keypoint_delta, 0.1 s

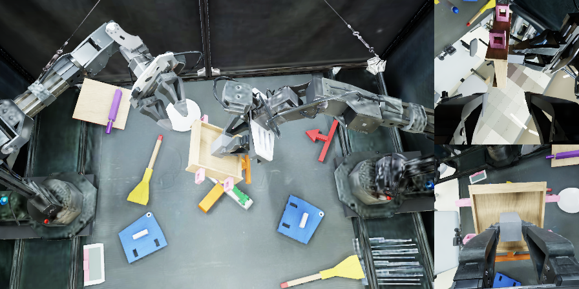R 9 617 207, -72 68 -15, 3 25 97, 28. L -91 586 252, 61 24 -76, 58 -79 22, 51. Camera 981, -1 95 32, 100 1 0

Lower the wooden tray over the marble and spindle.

R493494494498501521494487467 L502497491497499500504493501
